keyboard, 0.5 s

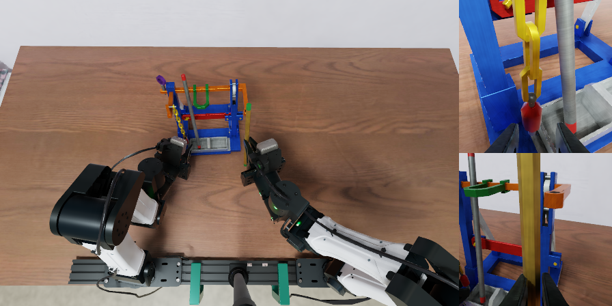R 54 603 242, -38 10 92, 92 3 38, 11. L -125 748 290, 36 36 86, 92 -2 -38, 27. Camera 796, 1 94 34, 100 -1 0

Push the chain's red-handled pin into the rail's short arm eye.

R> a56 f11 w25 e8 l1 x11
